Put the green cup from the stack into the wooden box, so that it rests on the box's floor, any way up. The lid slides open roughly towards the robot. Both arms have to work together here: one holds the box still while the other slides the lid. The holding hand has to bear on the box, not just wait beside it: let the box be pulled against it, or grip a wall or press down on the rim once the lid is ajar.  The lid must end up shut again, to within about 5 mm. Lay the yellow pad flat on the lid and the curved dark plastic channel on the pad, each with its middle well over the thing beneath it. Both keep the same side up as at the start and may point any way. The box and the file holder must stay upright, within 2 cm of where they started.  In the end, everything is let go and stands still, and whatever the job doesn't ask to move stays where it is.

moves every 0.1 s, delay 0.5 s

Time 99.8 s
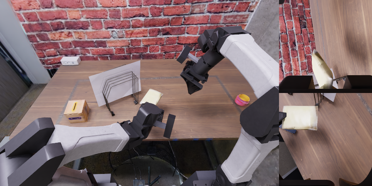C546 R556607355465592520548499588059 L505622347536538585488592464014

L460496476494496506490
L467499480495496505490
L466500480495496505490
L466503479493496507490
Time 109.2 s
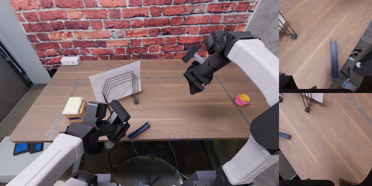C546 R559607354466589530561496579059 L477640321554568549561508421043

L505501497498501497500
L503501497
L503501497
L503501497
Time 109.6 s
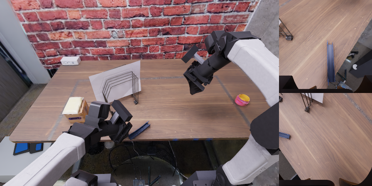C546 R559607354466589530561496579059 L480640320557568547561504421043

L502500497
L502501497
L501501497
L500501498
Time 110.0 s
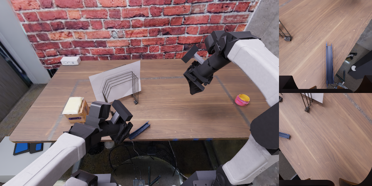C546 R559607354466589530561496579059 L481641320558567547561502421043

L500501498
hold
hold
L512499507500497503500
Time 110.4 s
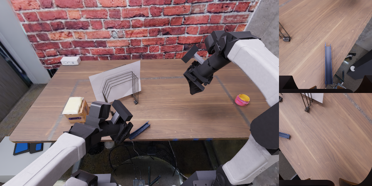C546 R559607354466589530561496579059 L482640320559567546561501420043

L524498514501495505500
L531504522501495504500
L528503534505493500500
L517497535508492498500
L514499533508494496500
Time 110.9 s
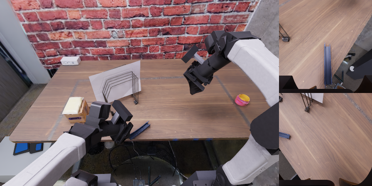C546 R559607354466589530561496579059 L483641319559567545560500420043

L514500528508497495500
L514507524506499496500
L511505518505500497500
L509506513505500497500
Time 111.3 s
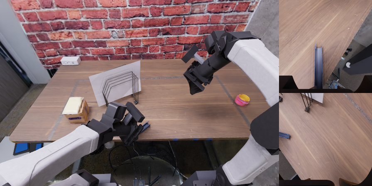C546 R559607354466589530561496579059 L491648321556573540560498420043

L508504511505500498500
L508506509504500498500
L507506508503500499500
L505505509503499499500
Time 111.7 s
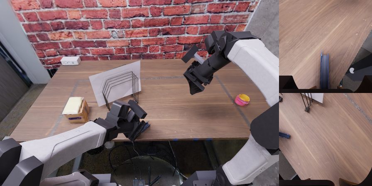C546 R559607354466589530561496579059 L494651326557570543562499421043

L505504508503499499500
L505505508503499499500
L504504507
L502502507
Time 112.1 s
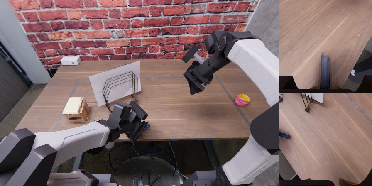C546 R559607354466589530561496579059 L496654328558569544561499421043

L502499506
L501498506
L501499505
L500499504
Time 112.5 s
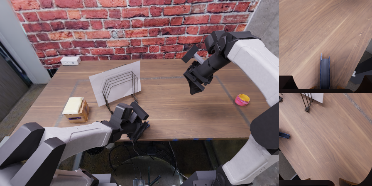C546 R559607354466589530561496579059 L497656328558568544561499421043

L500500503
L499500503
L499500502
hold
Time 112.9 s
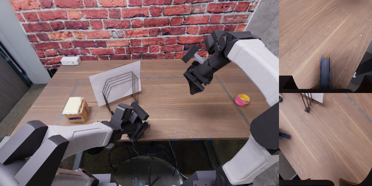C546 R559607354466589530561496579059 L497656329559567545561499421043

hold
hold
L500500500500500500495
L500499500500500500495
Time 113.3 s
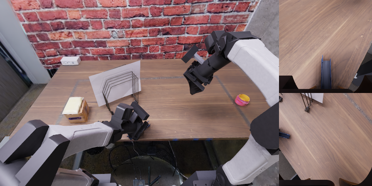C546 R559607354466589530561496579059 L497656330558567546562500421043

L500499500500500500490
L500499500500500500490
L500500500500500500490
L500500500500500500490
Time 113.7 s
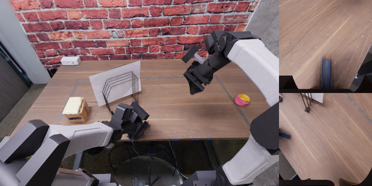C546 R559607354466589530561496579059 L497656330558567546562501421042

L500500500500500500490
L501499500500500500490
L501499500500500500491
L501499500500500500495
